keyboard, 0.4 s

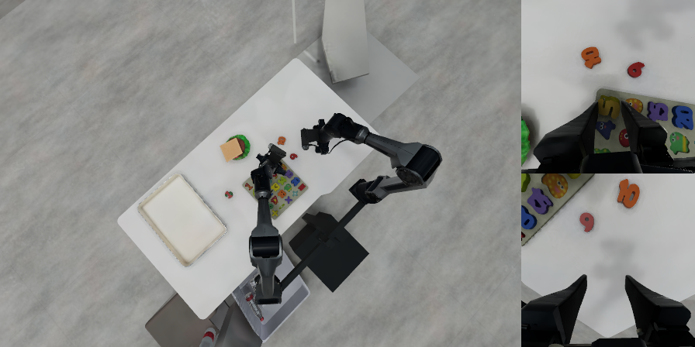R 247 853 243, -1 100 1, -6 -1 100, 59. L 67 910 169, 29 87 41, 83 -2 -55, 36. Camera 943, 0 99 12, 100 0 0

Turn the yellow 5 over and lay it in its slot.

R> f8 s1 L> x5
